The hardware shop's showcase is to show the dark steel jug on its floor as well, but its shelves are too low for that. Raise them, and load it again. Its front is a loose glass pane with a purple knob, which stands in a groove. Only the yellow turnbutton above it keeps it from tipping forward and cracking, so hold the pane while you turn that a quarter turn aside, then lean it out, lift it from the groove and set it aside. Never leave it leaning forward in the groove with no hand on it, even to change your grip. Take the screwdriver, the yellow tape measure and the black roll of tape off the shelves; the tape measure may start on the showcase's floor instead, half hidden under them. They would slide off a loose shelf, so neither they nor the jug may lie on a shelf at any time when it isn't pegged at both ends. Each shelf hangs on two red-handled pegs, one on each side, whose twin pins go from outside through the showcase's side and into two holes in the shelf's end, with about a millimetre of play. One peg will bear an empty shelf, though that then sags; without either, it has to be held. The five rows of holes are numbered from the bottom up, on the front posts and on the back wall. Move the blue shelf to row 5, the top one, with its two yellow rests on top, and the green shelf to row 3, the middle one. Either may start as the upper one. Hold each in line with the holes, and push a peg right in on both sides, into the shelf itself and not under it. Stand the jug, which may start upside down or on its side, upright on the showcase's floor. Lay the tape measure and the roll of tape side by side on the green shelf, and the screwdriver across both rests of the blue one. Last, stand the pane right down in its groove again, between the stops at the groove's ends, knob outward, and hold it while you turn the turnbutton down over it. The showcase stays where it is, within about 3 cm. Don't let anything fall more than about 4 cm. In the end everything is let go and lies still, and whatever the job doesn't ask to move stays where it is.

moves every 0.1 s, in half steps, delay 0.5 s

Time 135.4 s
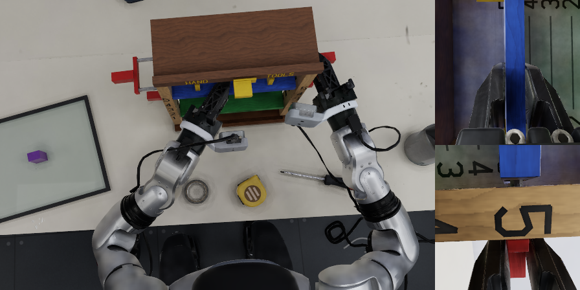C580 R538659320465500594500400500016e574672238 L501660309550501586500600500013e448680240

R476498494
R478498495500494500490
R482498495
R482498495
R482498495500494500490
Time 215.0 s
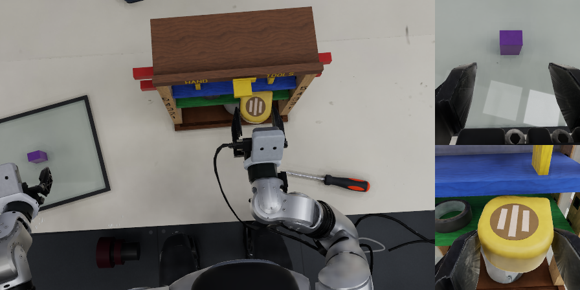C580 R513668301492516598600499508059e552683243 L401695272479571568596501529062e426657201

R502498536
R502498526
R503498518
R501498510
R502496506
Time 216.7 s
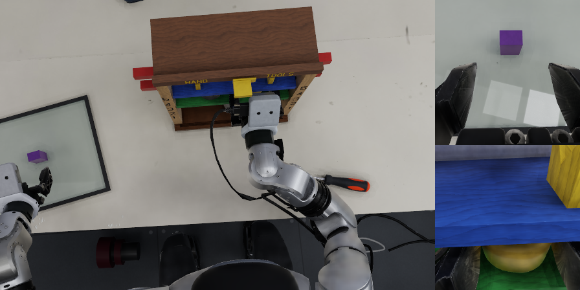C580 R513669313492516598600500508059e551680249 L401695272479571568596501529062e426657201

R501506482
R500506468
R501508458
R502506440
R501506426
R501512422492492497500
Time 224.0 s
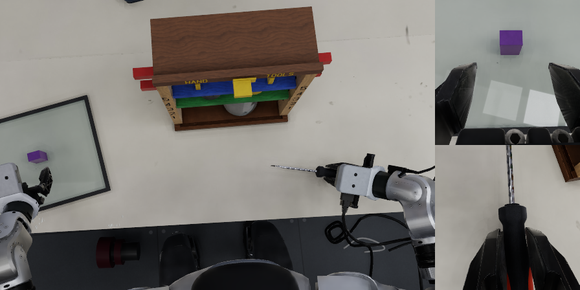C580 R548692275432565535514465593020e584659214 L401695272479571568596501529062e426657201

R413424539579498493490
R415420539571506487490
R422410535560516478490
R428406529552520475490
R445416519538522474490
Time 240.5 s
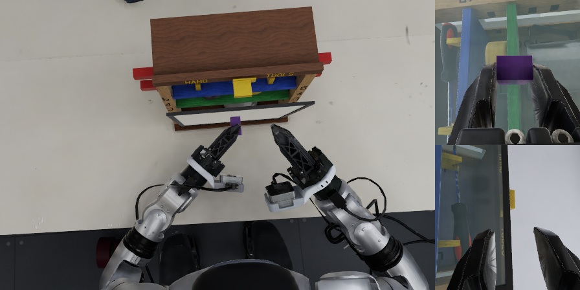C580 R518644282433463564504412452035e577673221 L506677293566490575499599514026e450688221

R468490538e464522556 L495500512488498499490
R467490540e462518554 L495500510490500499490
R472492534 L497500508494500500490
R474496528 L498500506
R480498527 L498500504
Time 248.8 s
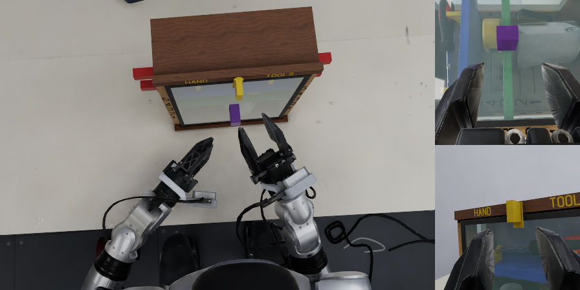C580 R510643286457446573585503552037e544689215 L494677284565501576499600500049e441683210

hold
hold
hold
hold
hold
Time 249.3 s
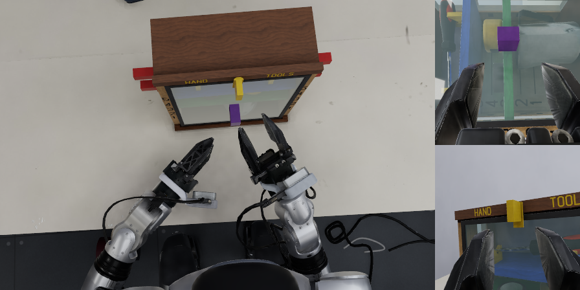C580 R510643286457447573585503552037e544689215 L494677284565501576499600500049e441683210

hold
hold
hold
hold
hold
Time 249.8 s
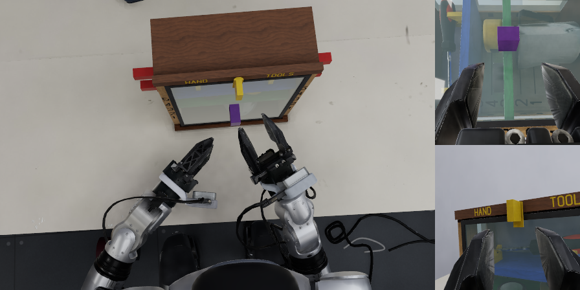C580 R510643286457447573585503552037e544689215 L494677284565501576499600500049e441683210

done
